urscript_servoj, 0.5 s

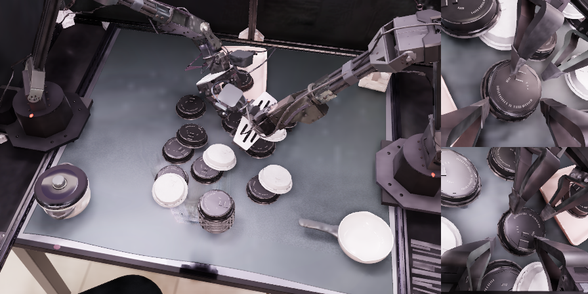R joints 5 19 31 -70 32 81, 75 -26 23, 45 46 -76, 88 -37 30, 53. L joints 31 28 13 -51 49 77, 118 7 29, -46 -45 -77, -88 35 32, 54. Camera -718 -121 982, 59 11 -80, 18 -98 0
servoj([0.0820, 0.3316, 0.5346, -1.2202, 0.5555, 1.4070]) # right
rq_move(3) # right
servoj([0.5385, 0.4881, 0.2188, -0.8850, 0.8571, 1.3357]) # left
rq_move(0) # left

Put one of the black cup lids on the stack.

servoj([0.0346, 0.3299, 0.5469, -1.2225, 0.5567, 1.3863]) # right
rq_move(0) # right
servoj([0.4981, 0.4876, 0.2354, -0.8917, 0.8549, 1.3320]) # left
